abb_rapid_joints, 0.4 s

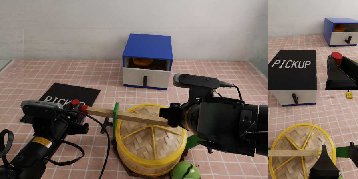R joints 58 85 -59 -45 59 90, 283 -108 172, 64 -11 -76, -19 -98 -2, 46. L joints -26 81 -12 -17 -57 8, 328 203 156, 97 -18 -16, -18 -98 -1, 20. Camera 15 33 510, 74 -1 -67, -1 -100 1
T_ROB_R: MoveAbsJ [57.9,84.6,-58.6,-45.1,59.2,89.8], vmax, fine, tool0;
T_ROB_R: g_MoveTo 46.3;
T_ROB_L: MoveAbsJ [-25.6,81.2,-12.4,-17.5,-56.5,8.0], vmax, fine, tool0;
T_ROB_L: g_MoveTo 19.8;

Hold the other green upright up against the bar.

T_ROB_R: MoveAbsJ [50.1,71.2,-49.7,-42.7,55.1,80.0], vmax, fine, tool0;
T_ROB_L: MoveAbsJ [-36.2,82.4,-14.2,-31.6,-57.7,14.1], vmax, fine, tool0;
T_ROB_L: g_MoveTo 0.0;
